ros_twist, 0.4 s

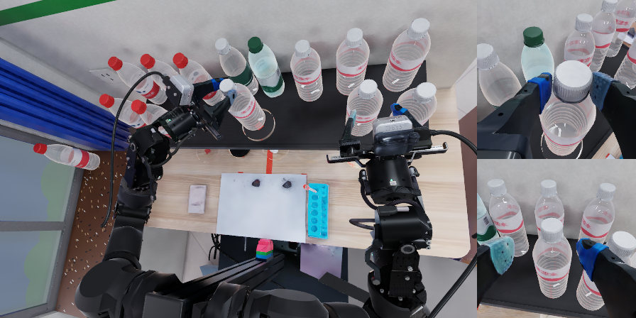R 343 -272 414, 96 11 -24, 11 -99 0, 55. L 409 0 413, 69 -67 -26, -70 -72 1, 33. Camera 151 -212 897, 20 34 -92, 8 -94 -33

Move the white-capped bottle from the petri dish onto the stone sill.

right_twist: {linear: {x: 0.000, y: 0.000, z: 0.000}, angular: {x: 0.00, y: 0.00, z: 0.00}}
right_gripper: {position: 0.056}
left_twist: {linear: {x: -0.097, y: 0.186, z: 0.002}, angular: {x: -0.02, y: 0.01, z: 0.14}}
left_gripper: {position: 0.000}
